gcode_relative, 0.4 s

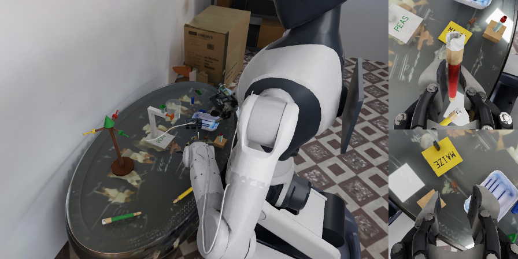R 292 -166 153, 52 45 -72, 77 -62 17, 39. L 288 45 172, 41 -70 -58, -86 -50 0, 16. Camera -47 700 958, 34 -64 -69, -89 -47 0

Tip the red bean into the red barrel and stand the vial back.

T1 G91 G1 X-29.9 Y-8.8 Z-18.7 A14.3 B-7.7 C-2.6 S40.3
T2 G91 G1 X0.0 Y0.0 Z0.0 A0.0 B0.0 C0.0 S0.0
